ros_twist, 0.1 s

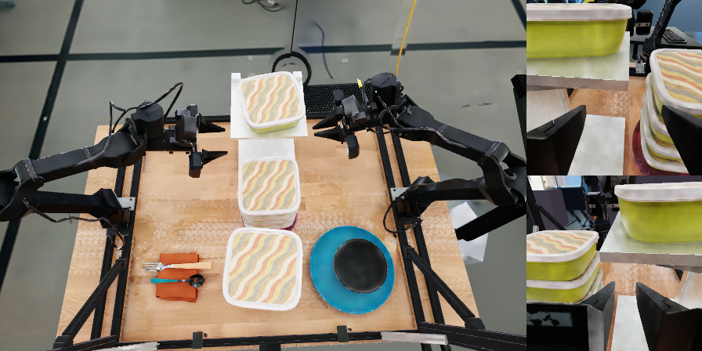R 159 -148 271, -9 96 -27, 100 8 -4, 17. L 135 109 272, 10 -96 -27, -99 -10 1, 65. Camera -256 16 968, 38 -2 -92, -4 -100 0

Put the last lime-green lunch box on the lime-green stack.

right_twist: {linear: {x: 0.058, y: -0.010, z: 0.014}, angular: {x: 0.01, y: -0.01, z: 0.04}}
right_gripper: {position: 0.017}
left_twist: {linear: {x: 0.048, y: 0.000, z: 0.021}, angular: {x: 0.00, y: 0.00, z: 0.00}}
left_gripper: {position: 0.066}
